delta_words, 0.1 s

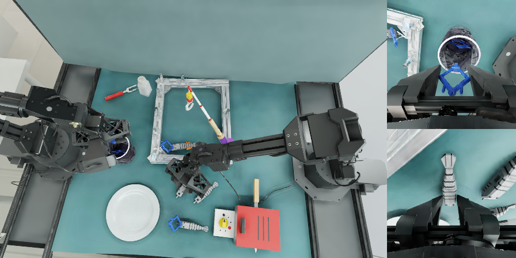R -34 784 80, -21 93 -30, 81 -1 -59, 23. L -249 644 208, 3 100 2, -97 3 -24, 45. Camera 802, 1 93 36, 100 -1 0

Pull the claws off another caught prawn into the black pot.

R right 3 down 5 near 3 ccw 1 open 13 L left 5 down 14 tipnear 1 tipleft 1 close 11
